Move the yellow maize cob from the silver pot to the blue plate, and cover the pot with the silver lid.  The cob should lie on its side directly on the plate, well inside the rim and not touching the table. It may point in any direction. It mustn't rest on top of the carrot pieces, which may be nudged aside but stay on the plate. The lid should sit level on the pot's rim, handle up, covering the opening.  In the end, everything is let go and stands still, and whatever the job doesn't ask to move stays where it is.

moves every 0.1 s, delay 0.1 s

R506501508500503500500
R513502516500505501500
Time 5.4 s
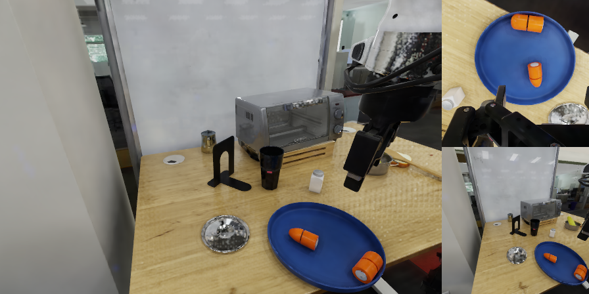C524 R557554329499599514426509433088e659450270

R522504528501509501500
R529504537502512502500
R533503541503513502500
R535502542503514502493
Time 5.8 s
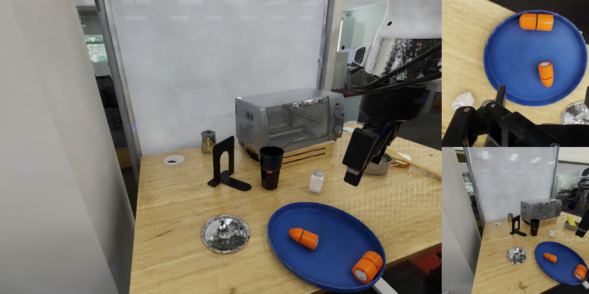C524 R561556335500599513421507439088e659450270

R536502541503514502493
R536502541504514502495
R528501531504511501500
R528501531504511501500
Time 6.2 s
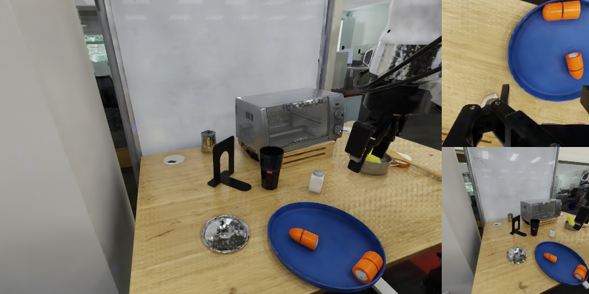C524 R571558347500599513414507450080e659450269

R529501532503512501500
R533501538503513501500
R528500531503510501500
R528501532503511501494
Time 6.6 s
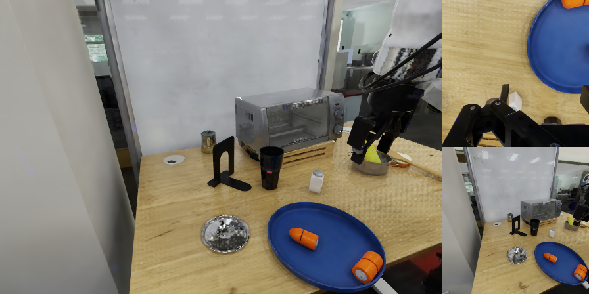C524 R579558357500599515408506461080e658450268

R529503533503512501494
R532504537503513501495
R526504530502510501500
R527505532502511501500
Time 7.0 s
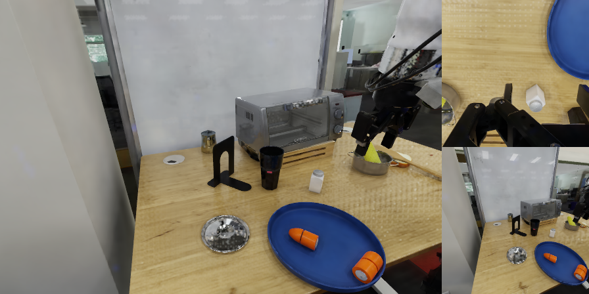C524 R586559364500599516405505470074e657450268

R527505534502512501500
R531505539502513500500
R525504531502510500500
R525504533502511500494
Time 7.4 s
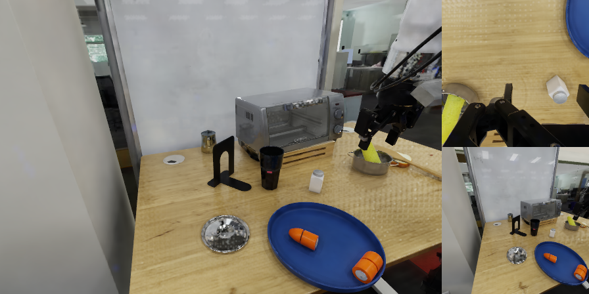C524 R594560372501599517402504480074e654449270

R525503536502512500494
R529502542502514500495
R524501535501511500500
R525502536501511500500
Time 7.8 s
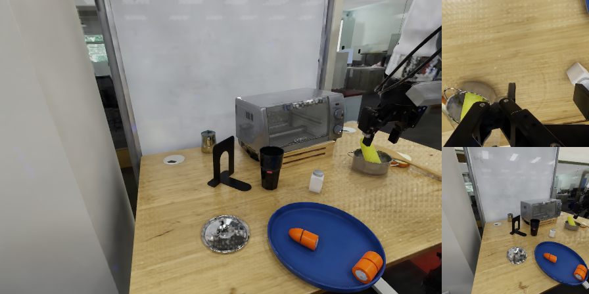C524 R601562381501598518400503492068e652448274

R525503538501511500500
R529504543501513500500
R524503535501510500500
R525504537501510500495
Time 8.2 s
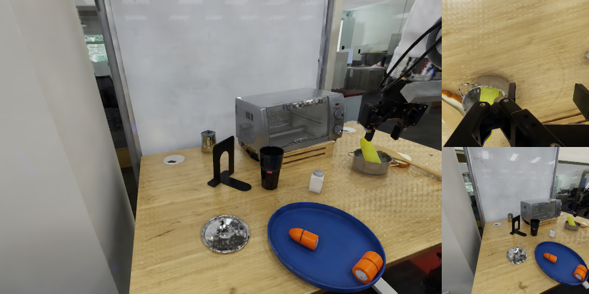C524 R608563389502598519400502502068e649447279

R526505538501511500495
R530506543501512500500
R524505535501510499500
R525507537501509499500
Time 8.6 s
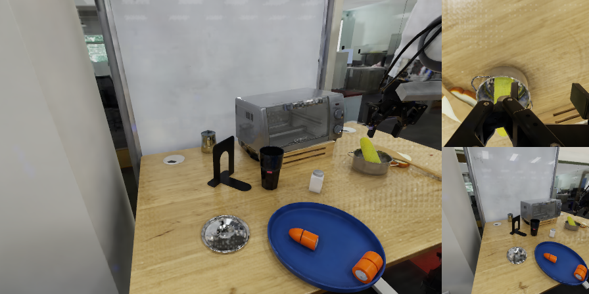C524 R615564398502598519401500512062e647447286

R525509538501509499500
R529510542501509499500
R524508535501507499500
R523511534501505499500
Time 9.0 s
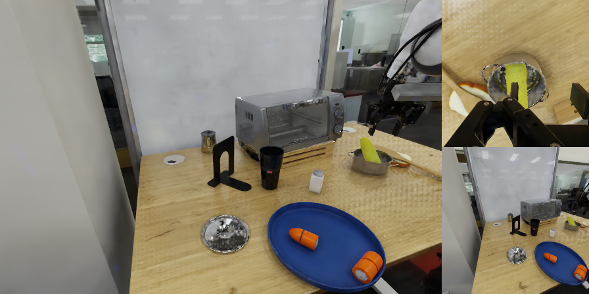C524 R622567407504598520402499520062e645447293

R520513532500503499500
R519513530
R518513528
R516511525500500499500
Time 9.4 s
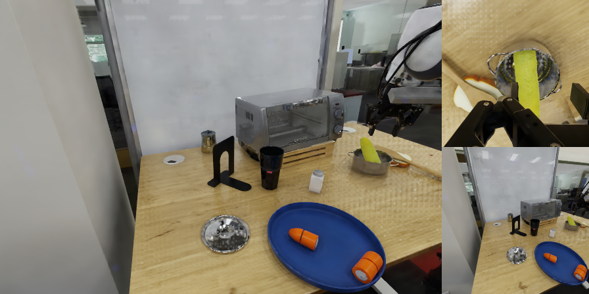C524 R627570414504598520403499524062e644447301

R512508520
R510506517
R509504515
R509504514
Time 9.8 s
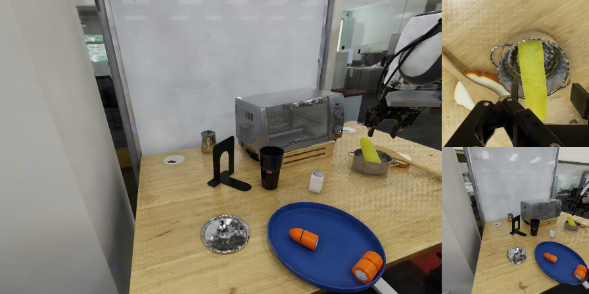C524 R630573418505598519403500525062e644448307

R509504513
R509504513
R509505513
R508503512
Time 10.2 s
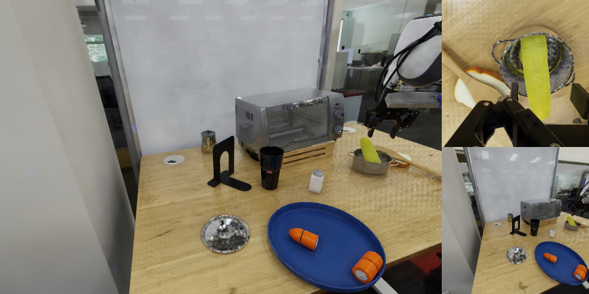C524 R631574420505598520403500525062e643449309

R506502510
R504500508
R503500506
R503499505
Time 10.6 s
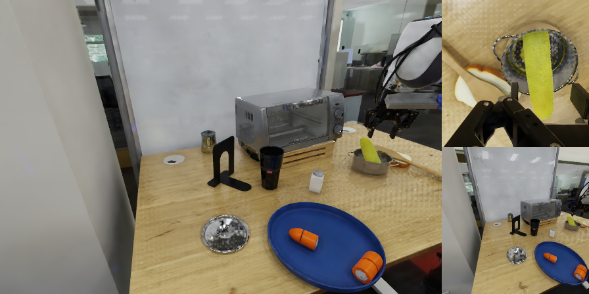C524 R632575422505598520403501525062e643449311

R503499505
R502500503
R501500502
hold
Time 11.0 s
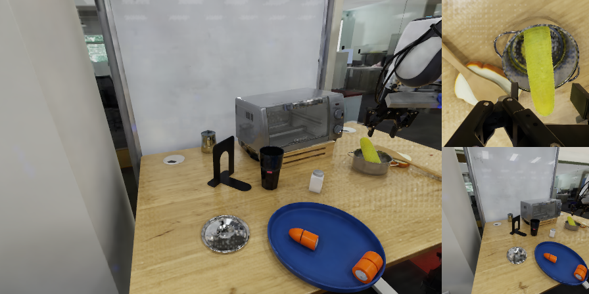C524 R633575423505598520403500524062e643449311

hold
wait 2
R499506501501497500500
R498512502502494500500
R498526505503490500500
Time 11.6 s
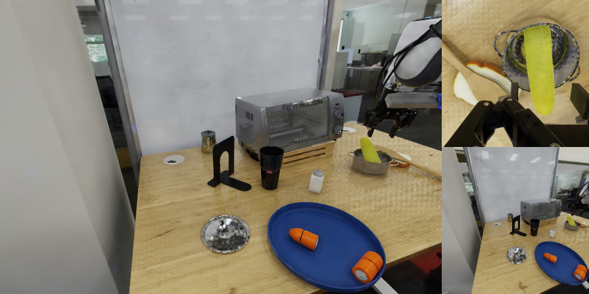C524 R633575423505598520403500523062e643450312

R498536506503487499500
R499533504502489499500
R500532503501493499500
R500527503501496500500
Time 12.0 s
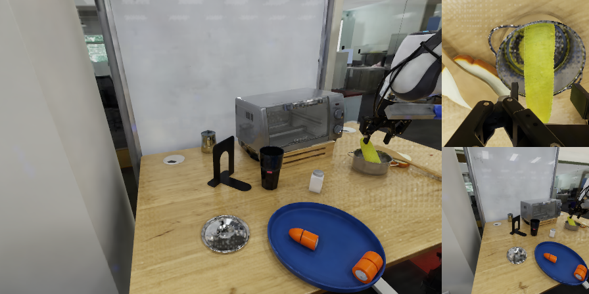C524 R633583426503597523401500512062e642452318

R500522503
R500519504
R500514503
R499511503
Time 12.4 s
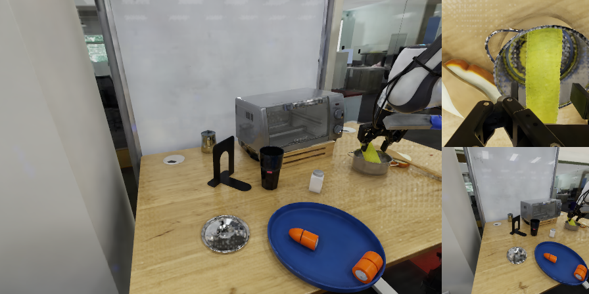C524 R633590427503597524400500510062e641454324

R499509504
R499509504
R499509504
R499510504
